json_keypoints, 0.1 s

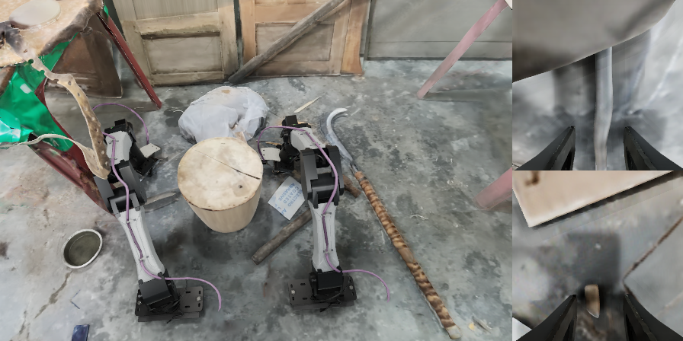R 453 -139 19, 5 33 -94, 100 -8 3, 35. L 479 375 13, 2 0 -100, -57 -82 -1, 36. Camera -127 -43 968, 52 -1 -85, -6 -100 -2
{"right": {"points": [446.5, -178.6, 131.7, 425.1, -136.8, 17.8, 480.2, -141.1, 19.3]}, "left": {"points": [476.4, 375.8, 133.2, 462.7, 352.4, 13.0, 494.3, 398.2, 13.4]}}

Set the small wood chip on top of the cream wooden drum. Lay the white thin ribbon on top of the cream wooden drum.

{"right": {"points": [442.2, -176.7, 126.6, 419.4, -135.6, 12.8, 473.9, -139.8, 13.5]}, "left": {"points": [476.2, 373.8, 130.2, 461.6, 352.4, 9.9, 493.2, 397.3, 10.6]}}
